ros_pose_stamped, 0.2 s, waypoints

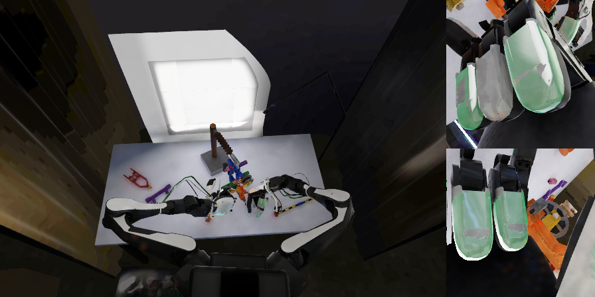R 270 -95 61, -72 68 -13, -57 -47 67, 49, tips 43 113 76, 49 39 82, 24 79 11, 36 79 -5, 51 78 -21. L 317 82 155, 54 16 -83, -4 -97 -22, 15, tips 22 -96 66, 22 -52 69, 16 -78 7, 32 -76 -5, 50 -74 -17. Camera -192 45 1306, 56 2 -83, 3 -100 0
right_pose: {position: {x: 0.2703, y: -0.0953, z: 0.0612}, orientation: {x: -0.548, y: 0.515, z: 0.659, w: 0.005}}
right_gripper: {position: 0.0489}
right_thumb: {thumb_x: 0.0432, thumb_y: 0.1134, thumb_z: 0.0760}
right_index: {index_x: 0.0490, index_y: 0.0393, index_z: 0.0816}
right_middle: {middle_x: 0.0243, middle_y: 0.0789, middle_z: 0.0107}
right_ring: {ring_x: 0.0361, ring_y: 0.0791, ring_z: -0.0055}
right_little: {little_x: 0.0508, little_y: 0.0777, little_z: -0.0207}
left_pose: {position: {x: 0.3174, y: 0.0819, z: 0.1554}, orientation: {x: -0.954, y: 0.051, z: -0.278, w: 0.100}}
left_gripper: {position: 0.0152}
left_thumb: {thumb_x: 0.0218, thumb_y: -0.0960, thumb_z: 0.0658}
left_index: {index_x: 0.0218, index_y: -0.0524, index_z: 0.0687}
left_middle: {middle_x: 0.0159, middle_y: -0.0776, middle_z: 0.0070}
left_ring: {ring_x: 0.0324, ring_y: -0.0764, ring_z: -0.0052}
left_little: {little_x: 0.0495, little_y: -0.0743, little_z: -0.0175}

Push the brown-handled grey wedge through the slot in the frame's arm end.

right_pose: {position: {x: 0.2815, y: -0.1092, z: 0.0547}, orientation: {x: -0.555, y: 0.530, z: 0.641, w: 0.012}}
right_gripper: {position: 0.0546}
right_thumb: {thumb_x: 0.0432, thumb_y: 0.1129, thumb_z: 0.0760}
right_index: {index_x: 0.0490, index_y: 0.0394, index_z: 0.0815}
left_pose: {position: {x: 0.2934, y: 0.0591, z: 0.1461}, orientation: {x: -0.940, y: 0.135, z: -0.292, w: 0.115}}
left_gripper: {position: 0.0000}
left_thumb: {thumb_x: 0.0218, thumb_y: -0.0967, thumb_z: 0.0660}
left_index: {index_x: 0.0218, index_y: -0.0522, index_z: 0.0687}
